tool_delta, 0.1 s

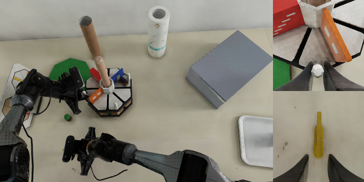R -220 816 98, -53 85 4, 9 1 100, 26. L -213 745 299, 45 87 20, 40 0 -92, 13. Camera 865, -1 92 39, 100 2 0

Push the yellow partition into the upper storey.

R503501525500501500501 L500500500500500500487
